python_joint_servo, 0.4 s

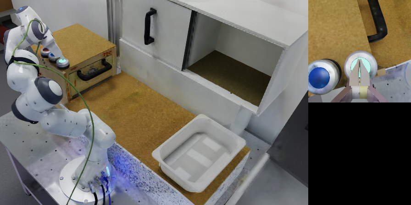R joints -2 -46 61 -113 14 97 114, 159 446 272, 42 -11 -90, -27 -96 0, 0. Camera -560 -814 1181, 58 47 -66, 67 -74 5
arm.servo_j([-0.034, -0.796, 1.064, -1.971, 0.250, 1.686, 1.990])
arm.gripper.move(0.000)

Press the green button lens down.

arm.servo_j([-0.030, -0.797, 1.066, -1.982, 0.259, 1.692, 1.992])
